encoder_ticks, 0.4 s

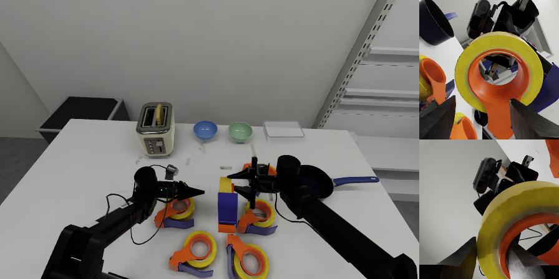R joints 23 87 62 8 -65 116, 291 -22 241, 6 100 -8, -62 -2 -79, 27. L joints -13 84 41 46 77 -60, 279 75 187, -1 -100 -1, -49 -1 87, 50. Camera -65 38 802, 70 2 -72, 4 -100 2
2312,3033,2757,2144,1305,3370,27,1903,3000,2509,2577,2922,1363,50

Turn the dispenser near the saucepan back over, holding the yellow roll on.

2328,3041,2744,2270,1292,3445,0,1899,3030,2484,2668,2924,1324,49
